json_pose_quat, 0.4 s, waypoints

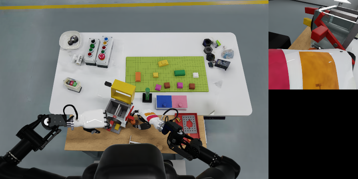R 324 2 117, -23 92 -31, 96 27 12, 36, tips -71 109 181, -80 173 201, -69 120 145, -87 120 134, -108 124 127. L 257 136 209, -31 -30 -90, 35 -92 19, 39, tips -1 137 172, 4 199 183, 17 144 132, 32 153 122, 53 161 116. Camera 19 -29 1207, 41 2 -91, 2 -100 -2
{"right": {"position": [0.324, 0.002, 0.117], "rotation": [0.438, -0.460, -0.666, -0.390], "gripper": 0.036, "thumb": [-0.071, 0.109, 0.181], "index": [-0.080, 0.173, 0.201], "middle": [-0.069, 0.120, 0.145], "ring": [-0.087, 0.120, 0.134], "little": [-0.108, 0.124, 0.127]}, "left": {"position": [0.257, 0.136, 0.209], "rotation": [0.128, 0.962, 0.157, -0.181], "gripper": 0.039, "thumb": [-0.001, 0.137, 0.172], "index": [0.004, 0.199, 0.183], "middle": [0.017, 0.144, 0.132], "ring": [0.032, 0.153, 0.122], "little": [0.053, 0.161, 0.116]}}

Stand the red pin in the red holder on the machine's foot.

{"right": {"position": [0.324, 0.001, 0.116], "rotation": [0.438, -0.462, -0.666, -0.389], "gripper": 0.042, "index": [-0.080, 0.172, 0.201]}, "left": {"position": [0.267, 0.130, 0.217], "rotation": [0.075, 0.990, 0.069, -0.097], "gripper": 0.044}}
